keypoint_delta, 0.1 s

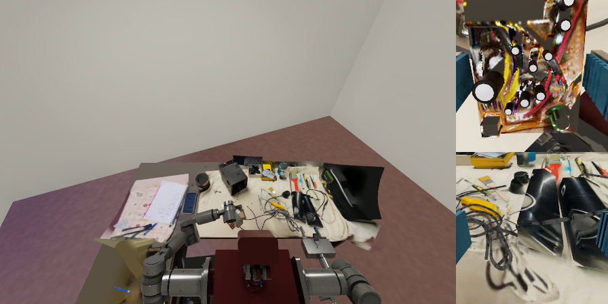R 452 1103 382, -1 34 94, 100 1 1, 74. L 11 1154 456, 10 99 10, 64 1 -76, 66. Camera 1242, -2 74 68, 100 2 0

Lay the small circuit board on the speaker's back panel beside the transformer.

R498498501501500501501500500 L510500509498499504506500496
